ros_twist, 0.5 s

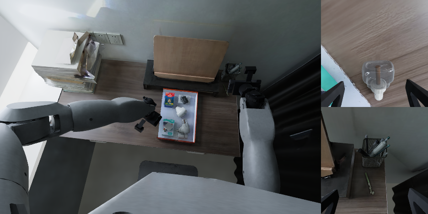R 595 -297 234, 79 -10 -61, -1 -99 15, 89. L 405 154 52, 0 -1 -100, 46 89 -1, 77. Base. Head 5 69. Camera 155 64 945, 35 4 -94, 10 -99 -1

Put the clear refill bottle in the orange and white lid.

right_twist: {linear: {x: 0.000, y: 0.000, z: 0.000}, angular: {x: 0.00, y: 0.00, z: 0.00}}
right_gripper: {position: 0.089}
left_twist: {linear: {x: 0.032, y: 0.005, z: -0.015}, angular: {x: 0.00, y: -0.02, z: 0.08}}
left_gripper: {position: 0.078}
cmd_vel: {linear: {x: 0.000, y: 0.000}, angular: {z: 0.000}}
head: {pan: 0.00, tilt: 0.00}
